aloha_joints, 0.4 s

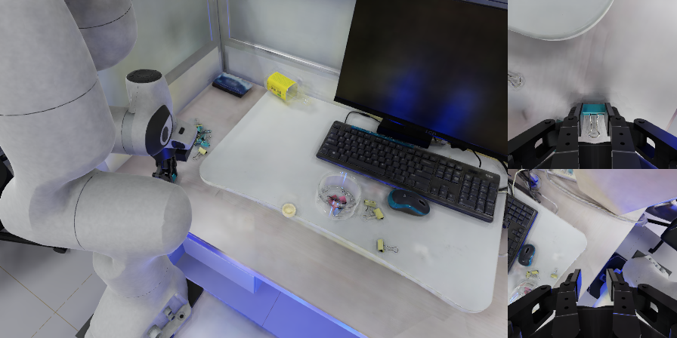R joints -6 -52 0 -140 0 87 7, 266 -324 456, 0 0 -100, -84 -54 0, 31. L joints 21 7 11 -168 9 176 51, 275 475 28, -1 4 -100, -95 -31 0, 24. Camera -112 -7 735, 56 31 -76, 48 -87 0
[0.372, 0.119, 0.198, -2.938, 0.156, 3.065, 0.891, 0.28, -0.097, -0.914, 0.008, -2.442, 0.005, 1.525, 0.121, 0.36]

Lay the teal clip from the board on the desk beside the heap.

[0.370, 0.104, 0.201, -2.946, 0.159, 3.062, 0.889, 0.00, -0.097, -0.914, 0.008, -2.442, 0.005, 1.525, 0.121, 0.36]
